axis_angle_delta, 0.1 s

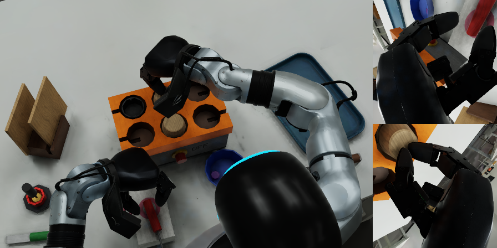R 372 -7 135, -3 -5 -100, 73 68 -6, 0, tips 14 85 126, 15 87 126, -36 41 63. L 180 109 87, -31 0 -95, 3 100 -1, 32, tips 3 -68 130, 3 -104 131, -41 -45 60. Camera -69 135 950, 40 -17 -90, -39 -92 0

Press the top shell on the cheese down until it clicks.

right position: -0.1 0.0 1.8; rotation: -0.38 0.92 0.08 0.9; thumb: 0.0 0.0 0.0; index: 0.0 0.0 0.0
left rotation: -0.46 0.50 0.74 0.1; gripper: 3.9; thumb: 0.0 -0.1 0.0
